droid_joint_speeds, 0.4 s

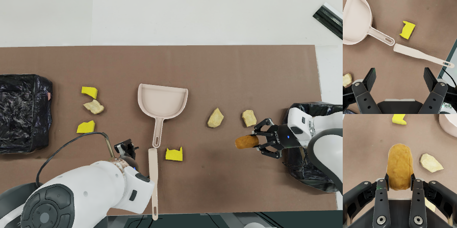R joints 4 -9 -7 -129 34 110 -118, 463 -299 175, -11 55 -83, 98 19 -1, 37. L joints -21 -19 -16 -121 -14 113 42, 404 93 285, 7 -20 -98, -94 -35 0, 87. Camera 465 15 866, 15 -3 -99, -2 -100 3

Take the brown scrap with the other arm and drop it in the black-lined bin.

[-0.14, 0.00, -0.15, 0.04, -0.14, -0.10, -0.12, 1.00, 0.00, -0.01, 0.01, -0.01, -0.01, 0.00, 0.01, 0.00]
